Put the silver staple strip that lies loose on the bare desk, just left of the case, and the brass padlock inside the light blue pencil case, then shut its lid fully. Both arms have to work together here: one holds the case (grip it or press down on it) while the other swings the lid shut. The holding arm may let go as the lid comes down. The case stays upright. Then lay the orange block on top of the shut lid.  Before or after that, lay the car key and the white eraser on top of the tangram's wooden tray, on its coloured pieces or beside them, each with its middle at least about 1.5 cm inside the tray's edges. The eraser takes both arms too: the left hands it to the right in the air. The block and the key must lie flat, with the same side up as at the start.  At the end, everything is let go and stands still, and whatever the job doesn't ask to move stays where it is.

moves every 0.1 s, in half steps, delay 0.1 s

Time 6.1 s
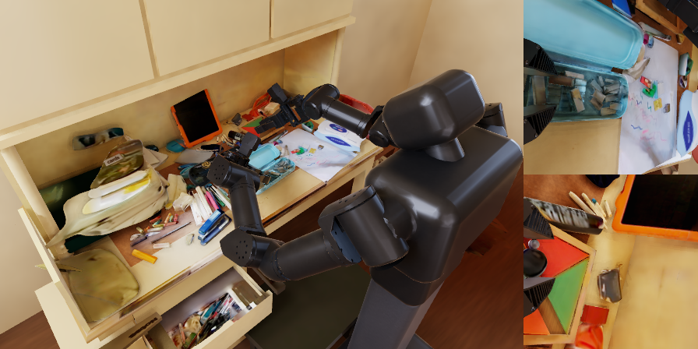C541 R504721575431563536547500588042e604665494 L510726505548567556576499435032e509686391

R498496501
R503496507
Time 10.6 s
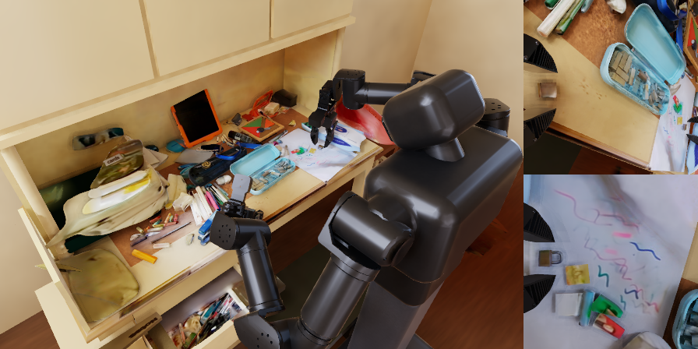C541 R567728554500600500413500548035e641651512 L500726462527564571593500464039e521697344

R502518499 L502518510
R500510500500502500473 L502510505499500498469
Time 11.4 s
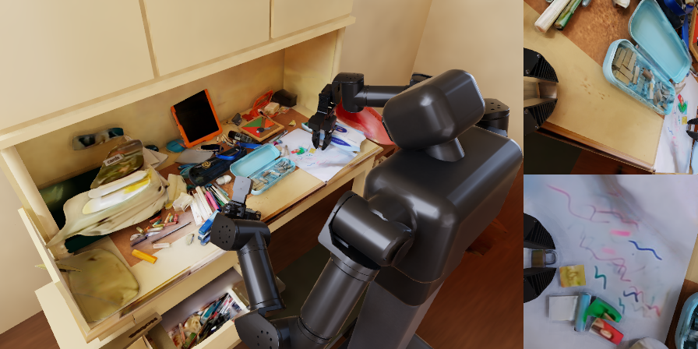C541 R567731554500600500413500549019e641652512 L501729463528564571593500463018e521698345

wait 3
R493478494 L500480500
R483456488 L500458500
R456430470497508503490 L510424513501514502490
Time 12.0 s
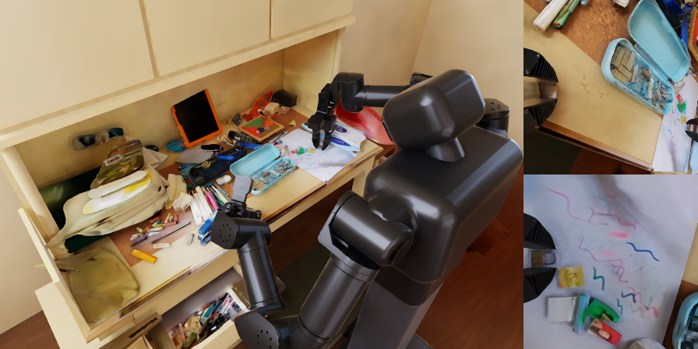C541 R566729553501600500413501549019e641652512 L501727463528565571593499463018e520698346

R434420451493516508490 L520406526501528502490
R406444428490520511490 L542422558501534502490
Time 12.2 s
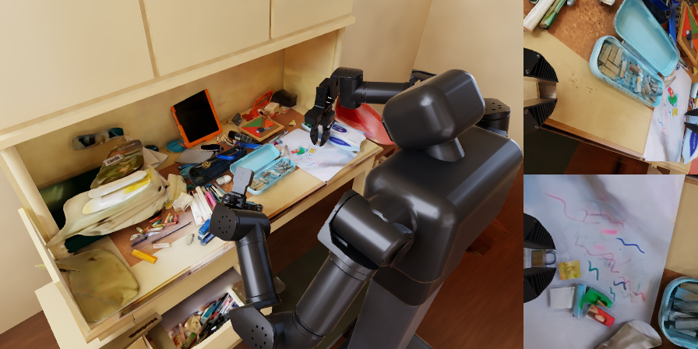C541 R562722550499600498416501554019e639650513 L503719464533565569590499457018e516696349

R395470418490524511490 L558448581501536502490
R393490408487526510490 L574470592500538500490
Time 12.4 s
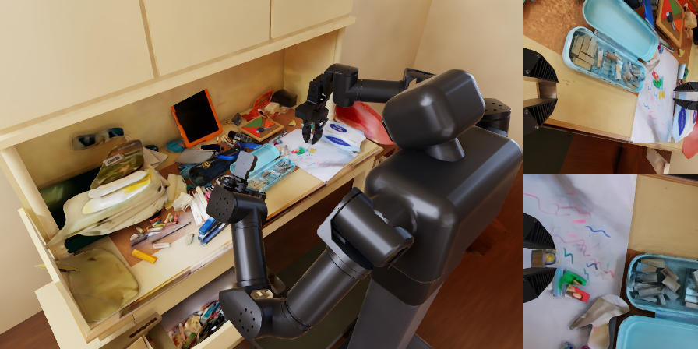C541 R552717543495600495421499561019e635650512 L508712471541565564584499446018e510693356

R393496408487526510490 L576480595501538502490
R405516420489524509490 L566486584501532502490
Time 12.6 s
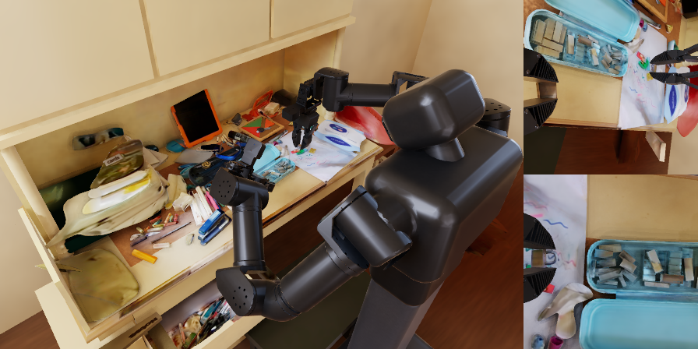C541 R541716533491599491428499569019e627651510 L516710480550565558576499435018e507691367

R416530430489522509490 L556488571500528500490
R455540459492514506490 L537492549500518500490
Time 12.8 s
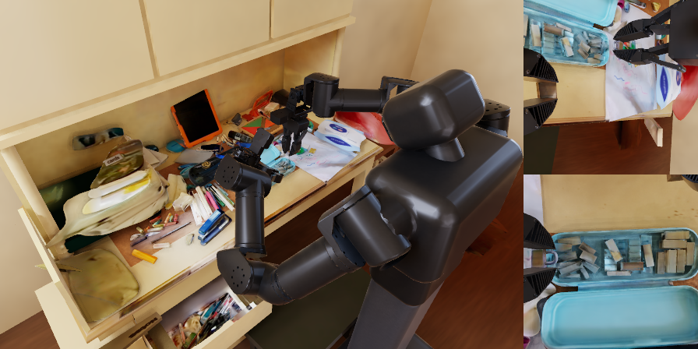C541 R531718525486598489434499575019e620654508 L523709488556564552568500427018e507689377

R483542481496506502490 L523496531500512500490
R500532500 L508500514
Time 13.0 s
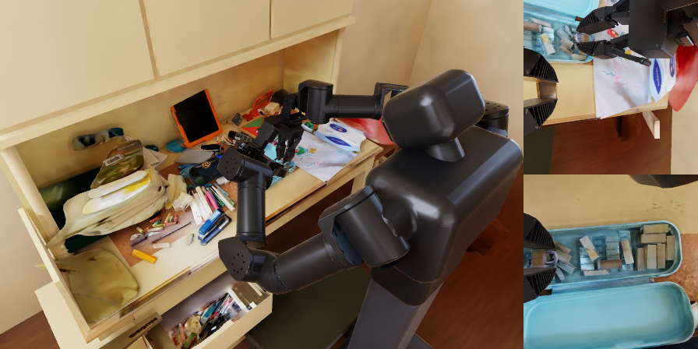C541 R527722522484598487436500577020e617657505 L526708493559564548564500423018e507688383

R499522498 L502500504
R498510501
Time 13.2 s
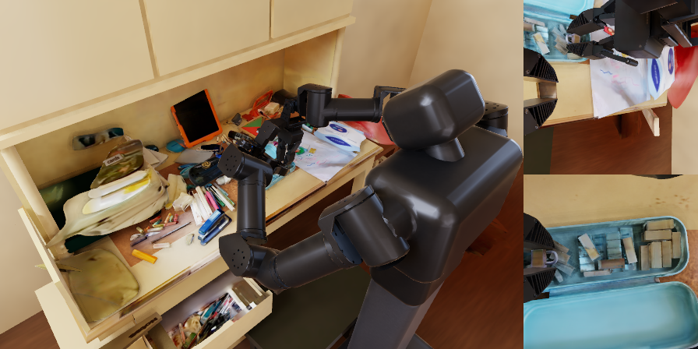C541 R527725522484598487437500578020e616658505 L527708494560564547562499422018e507687384

hold
hold
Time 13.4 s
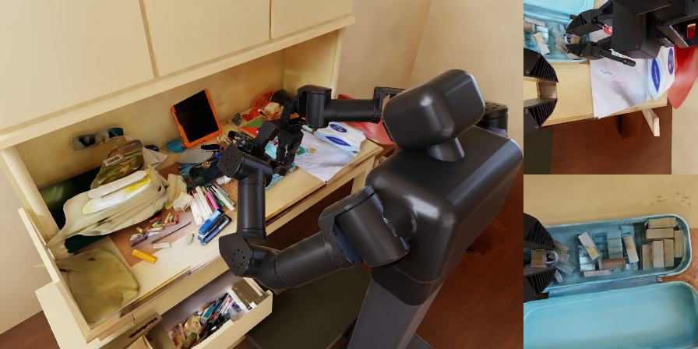C541 R527726522484598487438500578020e616658505 L527708494560564547562499422018e507687384

hold
hold
R500500500500498500514
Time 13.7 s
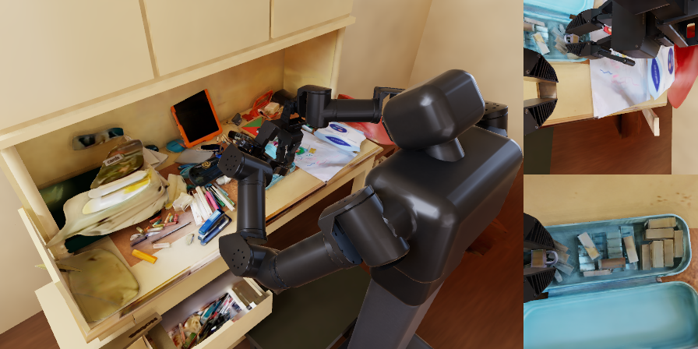C541 R527726522484598487437500578020e616658504 L527708494560564547562499422018e507687384

R500500500500498500511
R500500500500500500508
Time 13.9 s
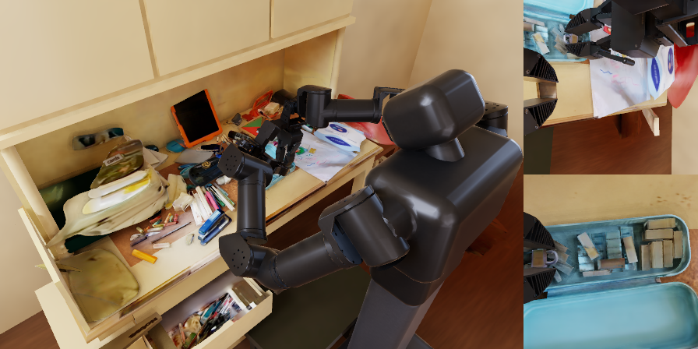C541 R527726522484598487437500578024e616658504 L527708494560564547562500422018e507687384

hold
hold
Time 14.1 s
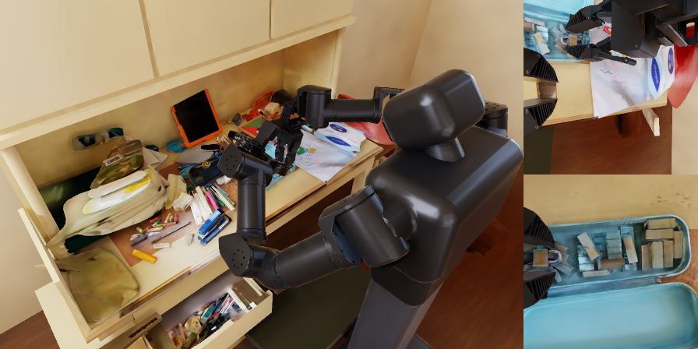C541 R527726522484598487437500578029e616658504 L527708494560564547562500422018e507687384

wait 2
R500478500
R500456500
